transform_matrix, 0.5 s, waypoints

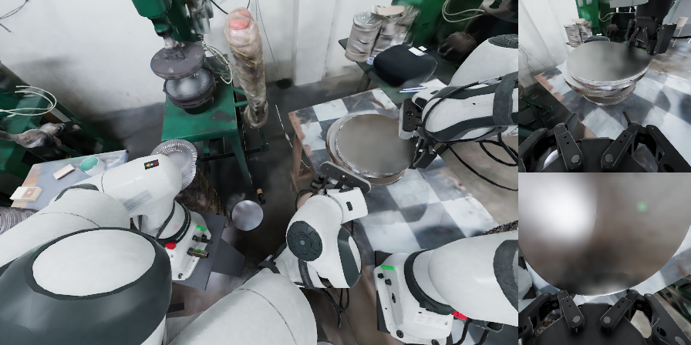R 348 -345 117, -1 -2 -100, 99 -13 -1, 90. L 224 -141 99, 70 -32 -64, -42 -91 -1, 90. Camera -99 -9 708, 46 19 -87, 21 -97 -10
right matrix: 0.128 0.992 -0.013 0.348 0.992 -0.128 -0.017 -0.345 -0.019 -0.011 -1.000 0.117; gripper: 0.090
left matrix: 0.576 -0.416 0.704 0.224 -0.271 -0.909 -0.316 -0.141 0.771 -0.008 -0.636 0.099; gripper: 0.090

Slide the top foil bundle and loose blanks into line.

right matrix: 0.146 0.989 -0.005 0.354 0.989 -0.146 0.019 -0.329 0.018 -0.008 -1.000 0.118
left matrix: 0.585 -0.416 0.696 0.224 -0.268 -0.909 -0.318 -0.142 0.766 0.000 -0.643 0.098
